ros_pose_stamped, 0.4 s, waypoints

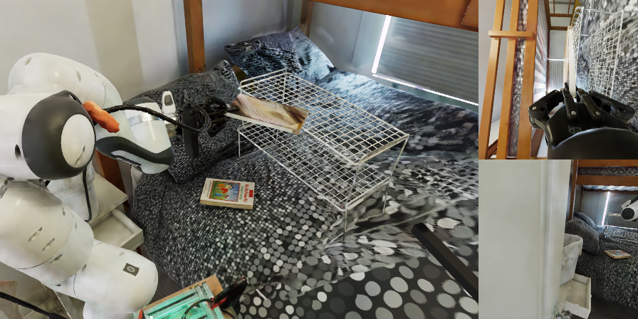R 462 312 413, 100 -6 -1, -1 0 -100, 15. Camera 67 -483 923, 36 70 -61, 89 -46 0
pose: {position: {x: 0.4617, y: 0.3117, z: 0.4126}, orientation: {x: -0.487, y: 0.519, z: -0.512, w: 0.481}}
gripper: {position: 0.0148}

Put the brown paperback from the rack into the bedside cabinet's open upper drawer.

pose: {position: {x: 0.3179, y: 0.3723, z: 0.3570}, orientation: {x: -0.558, y: 0.474, z: -0.446, w: 0.514}}
gripper: {position: 0.0003}
